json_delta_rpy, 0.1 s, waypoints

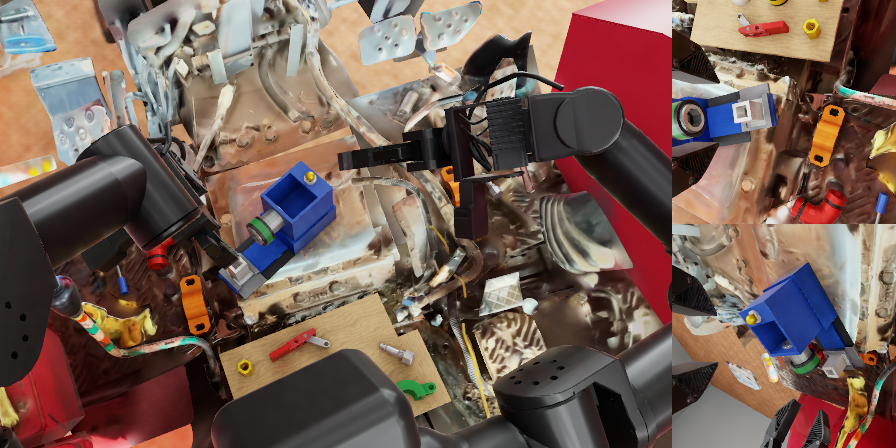R 474 -215 330, 51 62 -59, -21 76 61, 42. L 456 12 247, 2 -25 -97, 98 20 -4, 55. Camera 7 4 1167, 41 -16 -90, -38 -93 0

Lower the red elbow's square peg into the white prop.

{"right": {"position": {"x": 0.1, "y": -1.1, "z": 0.1}, "rotation": {"roll": 0.1, "pitch": 0.0, "yaw": -0.1}, "grip": 0.40}, "left": {"position": {"x": 7.3, "y": 7.7, "z": -0.1}, "rotation": {"roll": 4.4, "pitch": -0.3, "yaw": -3.3}, "grip": 0.47}}
